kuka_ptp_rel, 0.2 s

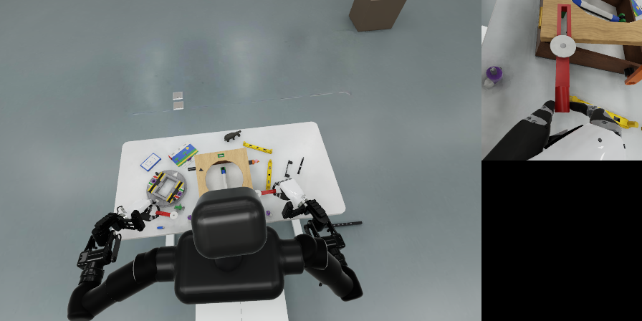R joints -24 -24 87 114 -130 9 14, 323 -209 63, 25 63 -73, 92 8 39, 17, tips -3 145 196, -3 166 211, -19 118 166, -41 123 160, -62 131 156. L joints 34 51 -104 -98 106 -22 -27, 273 329 40, -4 -64 -77, 99 -15 7, 17, tips 13 122 200, 15 160 215, 27 115 170, 49 119 164, 70 124 158. Camera -108 -35 1151, 49 -3 -87, -8 -100 -1

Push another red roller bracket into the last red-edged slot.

R: GRIP(0.0)
L: PTP_REL {A1 2.15, A2 -1.88, A3 -1.95, A4 -3.34, A5 -0.30, A6 1.03, A7 2.47}
L: GRIP(0.0)
